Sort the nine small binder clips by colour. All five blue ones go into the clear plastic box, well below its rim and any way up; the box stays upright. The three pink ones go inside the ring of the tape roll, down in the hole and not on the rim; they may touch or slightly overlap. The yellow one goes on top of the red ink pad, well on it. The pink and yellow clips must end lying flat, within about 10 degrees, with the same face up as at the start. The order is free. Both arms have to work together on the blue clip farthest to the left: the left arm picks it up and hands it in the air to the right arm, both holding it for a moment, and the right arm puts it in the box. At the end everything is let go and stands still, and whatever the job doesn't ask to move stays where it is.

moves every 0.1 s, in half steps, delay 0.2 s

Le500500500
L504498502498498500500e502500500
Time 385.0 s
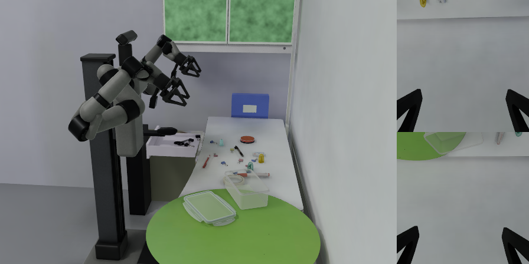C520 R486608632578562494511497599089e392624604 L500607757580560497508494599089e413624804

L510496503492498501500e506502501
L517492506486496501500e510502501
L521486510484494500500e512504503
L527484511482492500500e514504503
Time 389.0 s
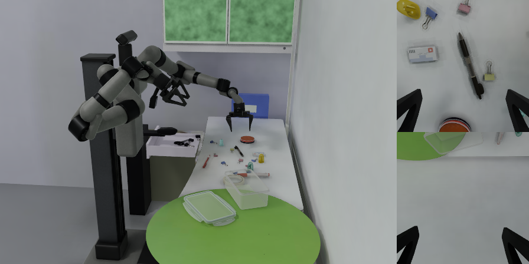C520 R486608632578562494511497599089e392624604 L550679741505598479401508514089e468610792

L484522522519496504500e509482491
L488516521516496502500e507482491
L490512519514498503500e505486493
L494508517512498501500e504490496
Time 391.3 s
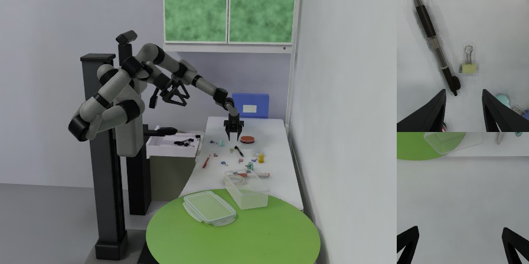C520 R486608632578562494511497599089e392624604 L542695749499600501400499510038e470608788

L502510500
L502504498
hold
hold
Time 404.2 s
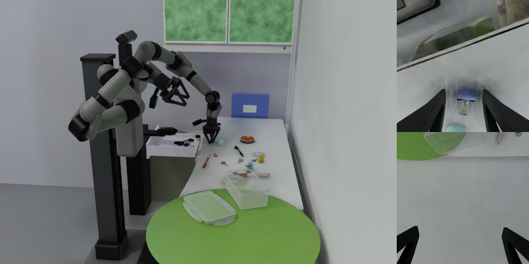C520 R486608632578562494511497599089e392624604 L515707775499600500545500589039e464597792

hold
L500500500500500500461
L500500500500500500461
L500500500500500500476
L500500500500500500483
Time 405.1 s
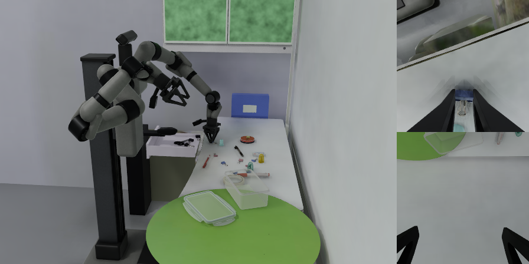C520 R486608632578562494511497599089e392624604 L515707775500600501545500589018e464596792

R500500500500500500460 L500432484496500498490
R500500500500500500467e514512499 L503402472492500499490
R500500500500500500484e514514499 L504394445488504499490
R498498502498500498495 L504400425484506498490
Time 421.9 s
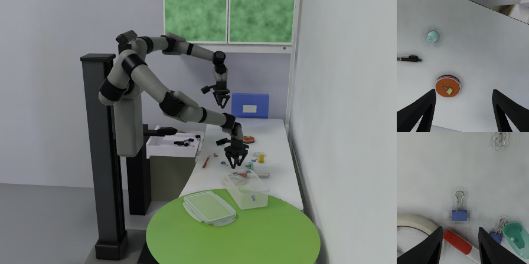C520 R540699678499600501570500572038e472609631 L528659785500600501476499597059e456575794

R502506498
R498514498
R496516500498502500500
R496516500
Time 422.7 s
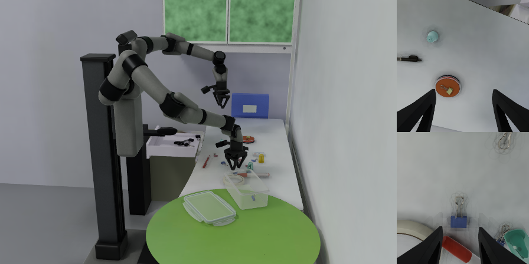C520 R539702679500600501569500572038e472611632 L528659785500600501476499597059e456575794

R502514498
R502516498
R500516498
R500512500
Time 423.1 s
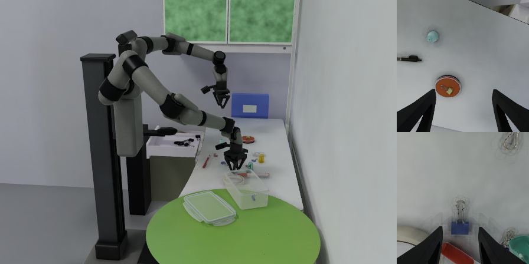C520 R539705678500600500570500572038e472612633 L528659785500600501476499597059e456575794

R500504502
hold
hold
hold
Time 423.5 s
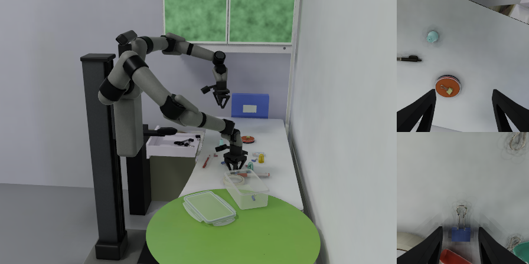C520 R539706678499600500570500572038e472613633 L528659785500600501476499597059e456575794

R502500500500502500462
R502500500500502500462
R502500500500500500476
R500500498500500500484
R500500498500502500484
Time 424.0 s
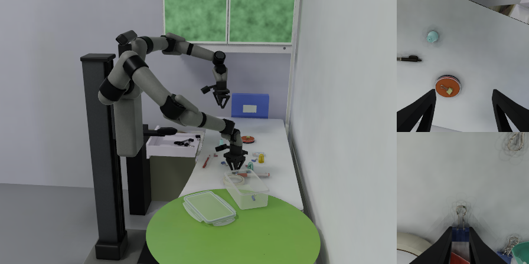C520 R539706679500600500570500572017e472613633 L528659785500600501476499597059e456575794

R500500498500502500484
R500482498
R500464498
R502424478500504500490
R506392457500508500490
R512390418498518498490
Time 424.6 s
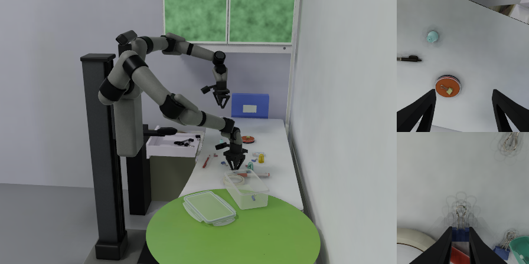C520 R539702679499600501570500571017e472611631 L528659785500600501476499597059e456575794

R515404394496524498490
R512428376496526500490
R511444372498528500490
R507482371500528502490
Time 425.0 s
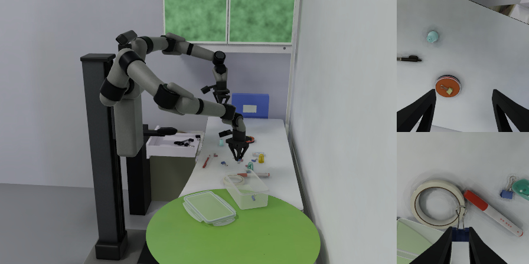C520 R541683664500600501578499562017e467599622 L528659785500600501476499597059e456575794

R507514375500528502490
R502564401500522502490
R496602436500514502490
R492606477
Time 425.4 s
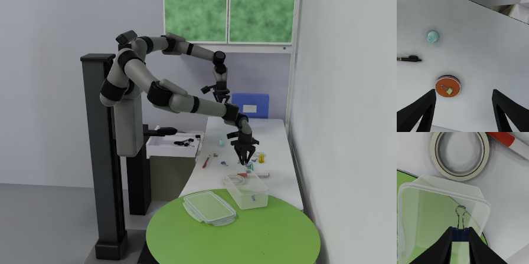C520 R545680639501600500589499545017e463597617 L528659785500600501476499597059e456575794

R494590501
R501554508
R505530506
R503512506502500500514
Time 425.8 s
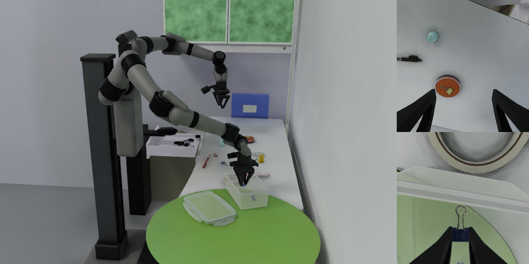C520 R543699632499600500591501541017e464606618 L528659785500600501476499597059e456575794

R502502504500500500511
R500500502500498500510
hold
hold
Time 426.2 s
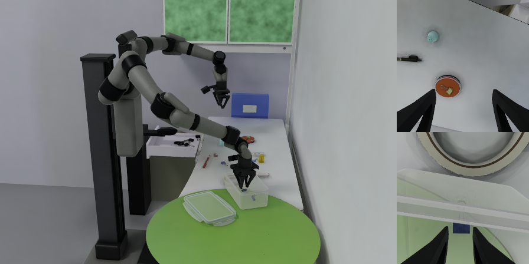C520 R544701633500600500591500541026e465608620 L528659785500600501476499597059e456575794

hold
hold
hold
hold
hold
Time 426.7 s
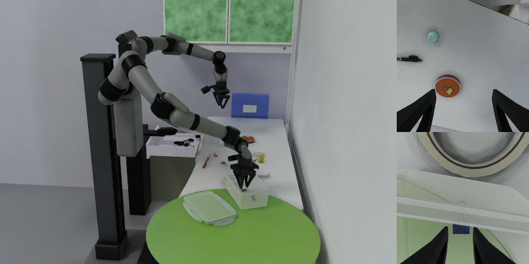C520 R544701633500600500591500542026e465607619 L528659785500600501476499597059e456575794

R500482502
R500466502
R498426516
R495392527
R488392564500498498500
R483410590500496498500
R472454615500494502500
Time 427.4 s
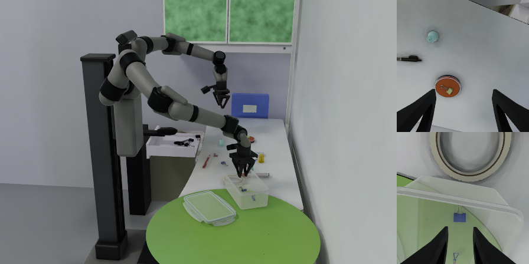C520 R543687638500600500590500543026e463600617 L528659785500600501476499597059e456575794

R465486628500494504500
R463510634500494502513
R464522640500492502513
R468528638500492502508
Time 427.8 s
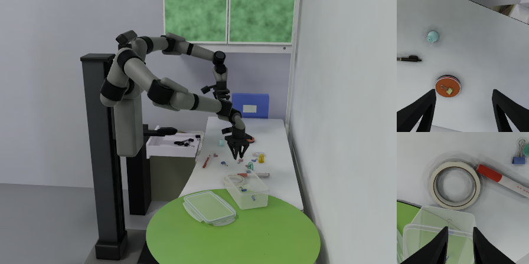C520 R538679660501600500589499546028e464595619 L528659785500600501476499597059e456575794

R470532636500492500500
R467544632502492502500
R465552630502492502500
R473556605
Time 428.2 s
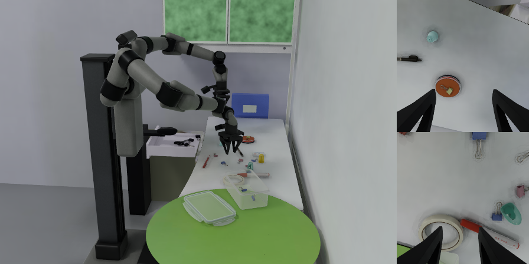C520 R533684686500600500586500550038e470600628 L528659785500600501476499597059e456575794

R478560581500496500500
R488548543
R494538517
R498522502
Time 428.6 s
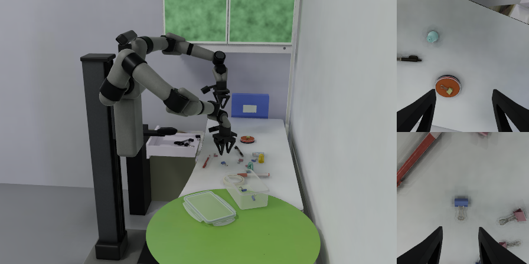C520 R528695706500600501584500555038e475609639 L528659785500600501476499597059e456575794

R500514498
R498506502
R498504500
R498504498
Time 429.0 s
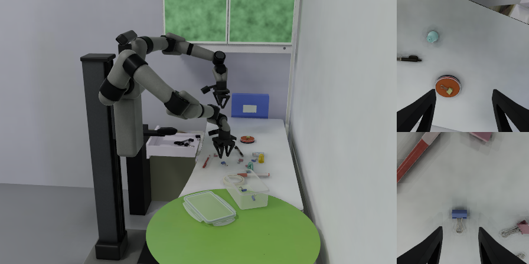C520 R528699706500600501584500554038e476612641 L528659785500600501476499597059e456575794

R498502498
R498502498
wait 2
R498508498
R498512500
R498516498500498500500
R500516500
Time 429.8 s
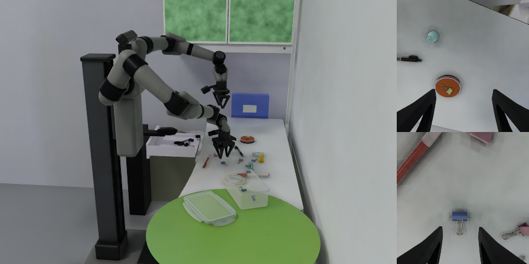C520 R527700706500600501584500554038e476612641 L528659785500600501476499597059e456575794

R500514500
R498512504
R498512504
R498512504
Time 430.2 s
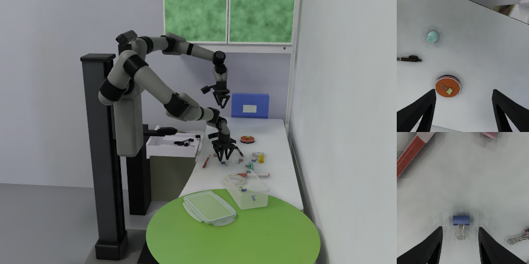C520 R528703706500600500584500554038e475614642 L528659785500600501476499597059e456575794

R498514502
R498516504
R498512504
R498506504
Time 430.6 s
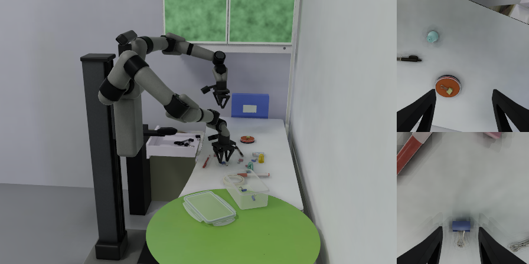C520 R528705706500600500584500554038e475615643 L528659785500600501476499597059e456575794

hold
hold
hold
R500500502500498502462
R500498502500498500462
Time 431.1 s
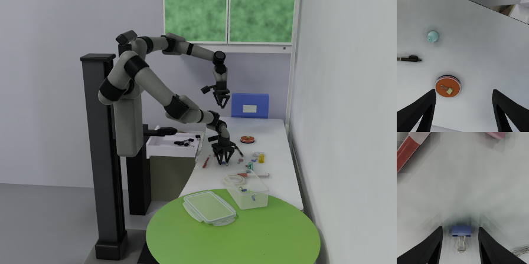C520 R527707706500600500584500554038e475616643 L528659785500600501476499597059e456575794

R500498500500498500476
R500498500500500500484
R500498500500500500484
R500498500500500500484
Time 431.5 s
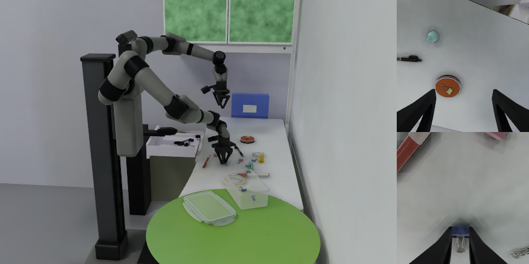C520 R527707706500600500584500555017e475616643 L528659785500600501476499597059e456575794

R500482498
R500464498
R506424475
R513398452498504500490
R529398411498508498490
R533412386498510500490
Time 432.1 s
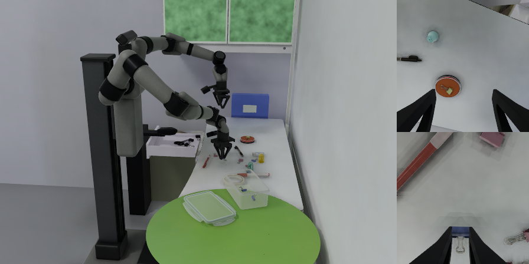C520 R527698705499600501583500556017e475611639 L528659785500600501476499597060e456575794

R528442362498510502490
R528460358498510502490
R528474360500508500490
R528482360500508502490
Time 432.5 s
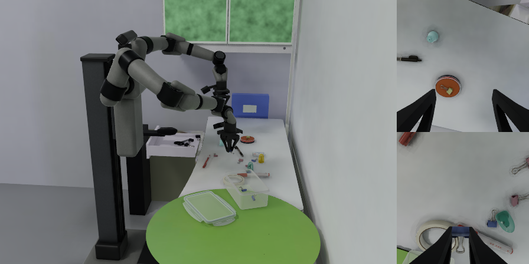C520 R533682683500600500586499552017e469599626 L528659785500600501476499597060e456575794

R531492354500512500490
R531502354500512500490
R526522363500510502490
R524540365500508502490
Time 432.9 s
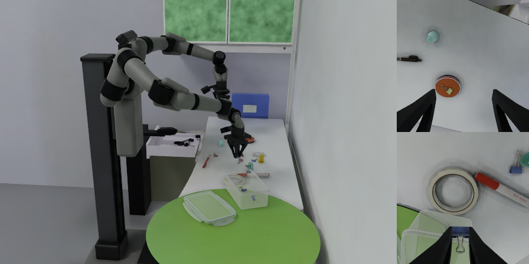C520 R540678656501600500588499548017e463595618 L528659785500600501476499597060e456575794

R519566388500508502490
R515584410500506500490
R508588457
R503582490
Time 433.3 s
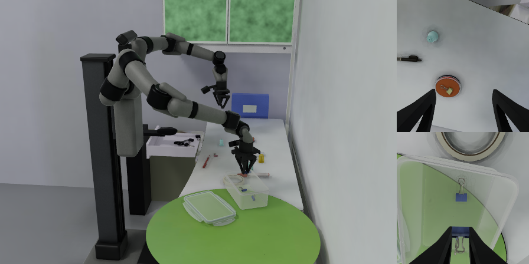C520 R545686629500600499591500542017e463599616 L528659785500600501476499597060e456575794

R502556504
R503536508
R502516504502502500514
R502504502502502500511
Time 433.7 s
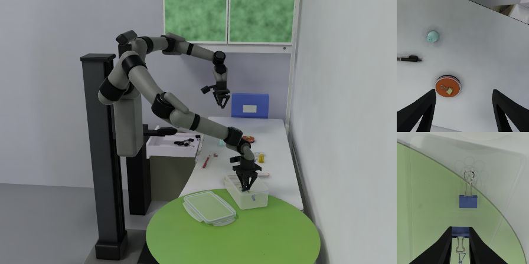C520 R546700625500600500591501542017e466608620 L528659785500600501476499597060e456575794

R502500502502500500510
hold
hold
hold
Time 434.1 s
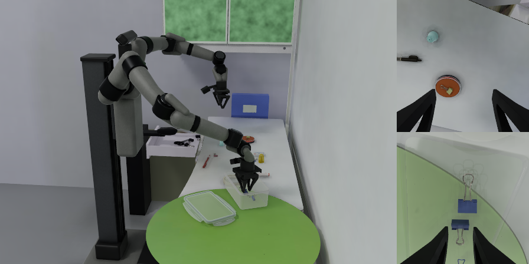C520 R546701626500600500591500542026e466609621 L528659785500600501476499597060e456575794

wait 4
R500484500
R500470500
R503434514
R506404523500502500500
R516402557504502498500
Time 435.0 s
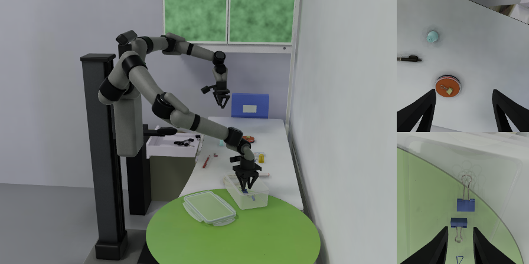C520 R546698627499600501591500542026e466607620 L528659785500600501476499597060e456575794

R520418580508504499500
R517460607510502501500
R517492625512500501500
R514518633512500503513
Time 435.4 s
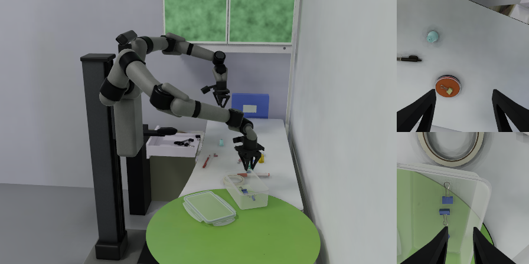C520 R550680638502600505591497540026e465599619 L528659785500600501476499597060e456575794

R516528633514502503513
R515540627514502503508
R518546615512504501500
R513552587508502499500
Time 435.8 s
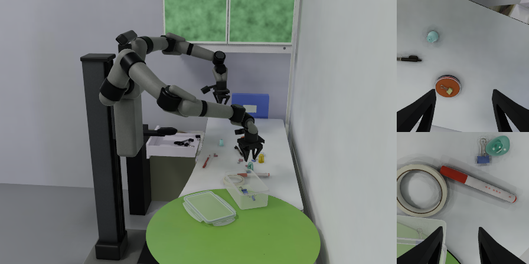C520 R553683663501599514591494540038e471604627 L528659785500600501476499597060e456575794

R507556570506502501500
R504548536
R499536514
R500520504
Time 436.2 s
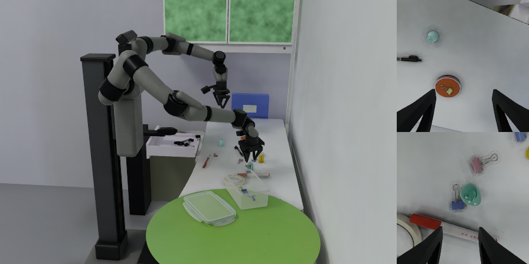C520 R556692680501598519592492538038e476611637 L528659785500600501476499597060e456575794

R500512502
R500506504
R498502502
hold
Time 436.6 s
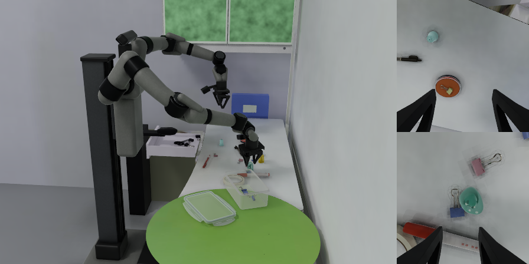C520 R556696680501598519592492537038e476613639 L528659785500600501476499597060e456575794

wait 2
R500506496500502500500
R499510492500504500500
R499512488500506500500
R501512486500506500500
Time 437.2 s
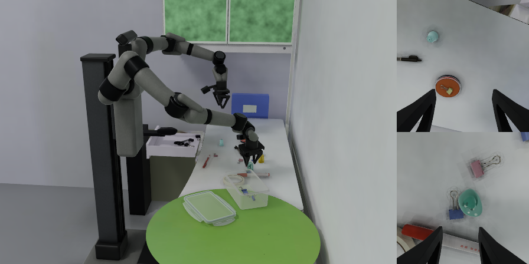C520 R556696681501598520592492537038e476614640 L528659785500600501476499597060e456575794

R501514488
R501516494
R500516498
R500514504
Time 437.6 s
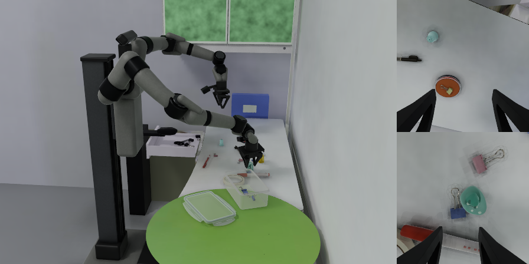C520 R557699679502598520593491535038e476615639 L528659785500600501476499597060e456575794

R501514506
R500514504
R498510502
R500506502
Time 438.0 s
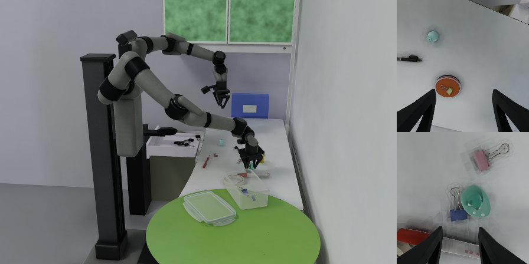C520 R557701679502598519594492534038e476616641 L528659785500600501476499597060e456575794

hold
R500502502
R500506502
R500510502
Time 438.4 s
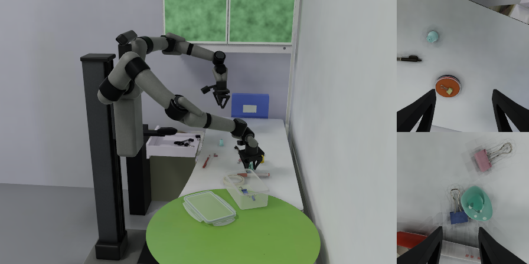C520 R557702679502598519594492534038e476617641 L528659785500600501476499597060e456575794

R498512502
R498510500
R500510500
R500510500
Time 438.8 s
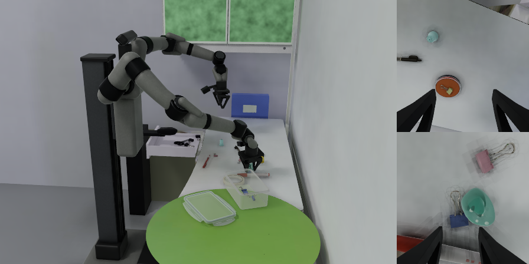C520 R556704679502598519594492534038e477617642 L528659785500600501476499597060e456575794

R497508506
R493504511
R495500507
R498500504
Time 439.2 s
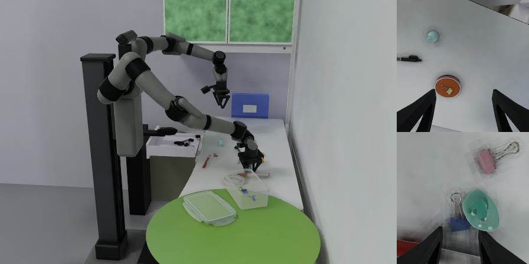C520 R556706679502598519594492534038e477618643 L528659785500600501476499597060e456575794

hold
hold
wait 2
R500502498500502500462
R500500498500502500462
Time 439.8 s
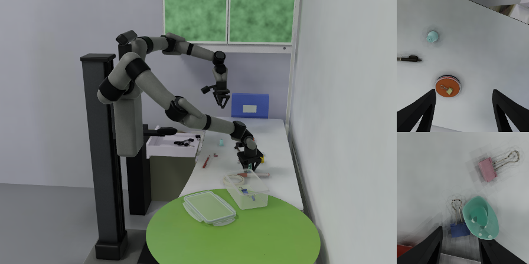C520 R556706680502598520593491535038e476618643 L528659785500600501476499597060e456575794

R500500500500500500476
R500500498500500500483
R498500498500500500483
R498500500500500500483
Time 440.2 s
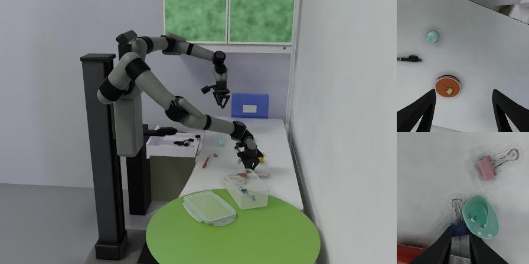C520 R556706680502598519593491535018e476618643 L528659785500600501476499597060e456575794

R500486498
R500472498
R501462494
R503454492
R496428478494502501490
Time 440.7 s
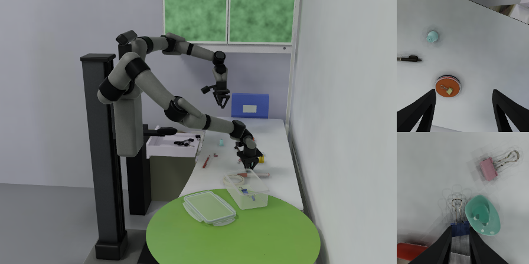C520 R555704680502598520594491534018e476617640 L528659785500600501476499597060e456575794

R488404463492502501490
R487398427486506497490
R482408399479510496490
R468436385478512498490
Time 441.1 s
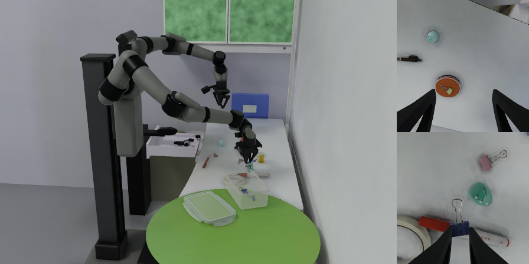C520 R553690676502599517594492534018e473609632 L528659785500600501476499597060e456575794

R464452381478514500490
R461470377476514500490
R461482377476514500490
R464512387478512500490
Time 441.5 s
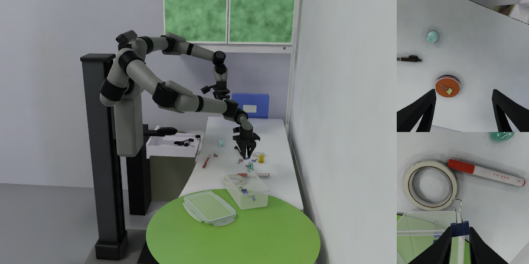C520 R548678654505600502596495527018e466597621 L528659785500600501476499597060e456575794

R467542393478512502490
R476574424484508502490
R481596450490506501490
R488592477494502501490
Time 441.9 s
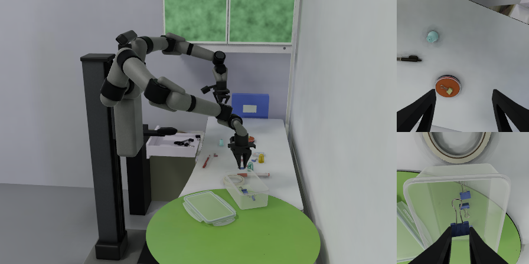C520 R542682633504599487598499519018e460594615 L528659785500600501476499597060e456575794

R491578495
R500548502
R502530502
R506510501500500500514
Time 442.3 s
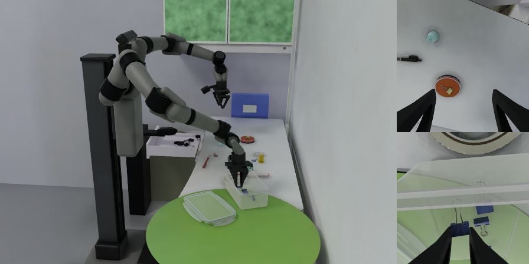C520 R539697627502599483599500517018e461602616 L528659785500600501476499597060e456575794

R505502506500498500510
R501502506500498500509
hold
hold
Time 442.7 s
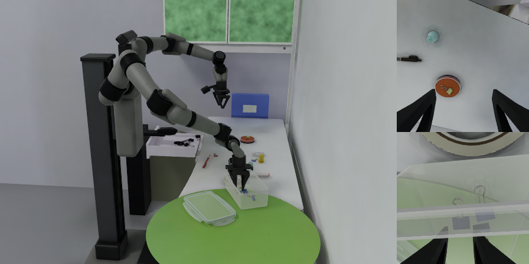C520 R539701627503599483599500516026e462604617 L528659785500600501476499597060e456575794

hold
hold
hold
hold
